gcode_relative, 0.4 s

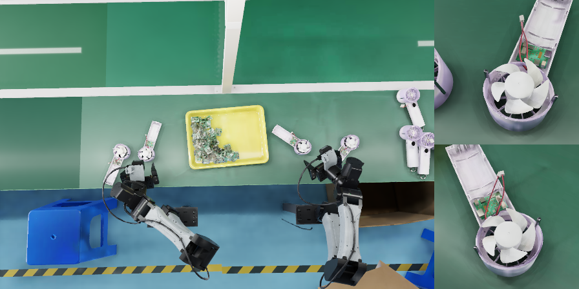R 230 -269 112, 65 40 -65, 51 -86 -2, 91. L 204 421 98, 78 6 -62, 7 -100 0, 91. Camera 99 128 1475, 14 -1 -99, -2 -100 0

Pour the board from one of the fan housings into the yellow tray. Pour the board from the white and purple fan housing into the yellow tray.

T1 G91 G1 X-0.8 Y2.6 Z-11.6 A0.6 B-1.1 C1.5 S90.2
T2 G91 G1 X-0.4 Y0.3 Z0.0 A-0.1 B0.1 C-0.1 S90.2
